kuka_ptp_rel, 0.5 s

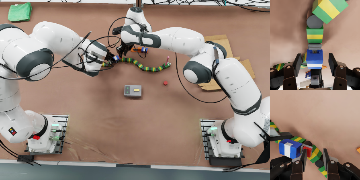R joints 41 65 8 -54 14 121 -2, 506 91 41, -22 27 -94, 59 -73 -35, 36. L joints -45 29 3 -123 -103 169 -63, 472 144 44, 25 -45 -86, 87 50 -1, 56. Camera -142 -15 1094, 35 1 -94, 2 -100 -1

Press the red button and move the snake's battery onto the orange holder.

R: PTP_REL {A1 -0.09, A2 0.25, A3 0.15, A4 0.32, A5 0.16, A6 0.16, A7 -0.14}
R: GRIP(35.9)
L: PTP_REL {A1 0.12, A2 -0.10, A3 -0.45, A4 -0.04, A5 0.57, A6 0.62, A7 -1.10}
L: GRIP(15.7)
